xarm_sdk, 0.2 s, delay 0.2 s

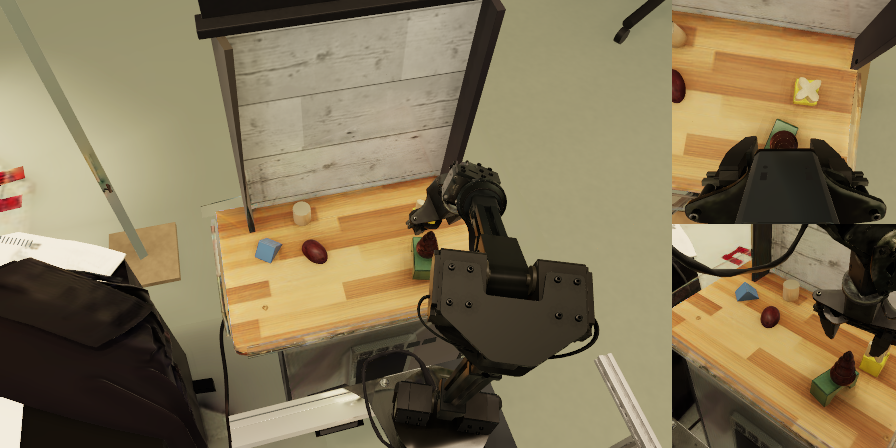R 255 -80 108, 33 4 -94, 14 -99 1, 43. Camera -142 156 744, 55 -13 -83, -23 -97 0
arm.set_servo_cartesian([254.5, -80.0, 107.6, 179.7, -19.4, 8.2])
arm.set_gripper_position(697)

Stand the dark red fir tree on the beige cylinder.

arm.set_servo_cartesian([253.5, -79.5, 105.1, 179.6, -19.6, 8.3])
arm.set_gripper_position(707)
